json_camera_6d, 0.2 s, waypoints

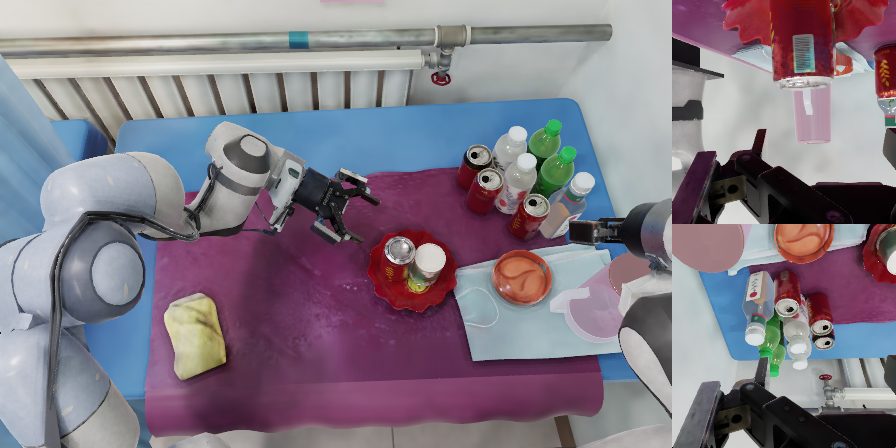R 403 5 818, 0 -4 100, -100 4 0, 88. L 70 -2 1088, 87 47 16, 38 -84 39, 88. Camera 1142, -2 -45 -89
{"right": {"position": [0.403, 0.005, 0.818], "rotation": [0.043, 0.998, 0.043, -0.999, 0.043, -0.001], "gripper": 0.088}, "left": {"position": [0.070, -0.002, 1.088], "rotation": [-0.323, 0.280, 0.904, 0.381, -0.836, 0.395], "gripper": 0.088}}

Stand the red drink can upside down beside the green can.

{"right": {"position": [0.403, 0.005, 0.818], "rotation": [0.043, 0.998, 0.042, -0.999, 0.043, -0.001], "gripper": 0.088}, "left": {"position": [0.053, -0.017, 1.049], "rotation": [-0.346, 0.290, 0.892, 0.375, -0.829, 0.415], "gripper": 0.088}}
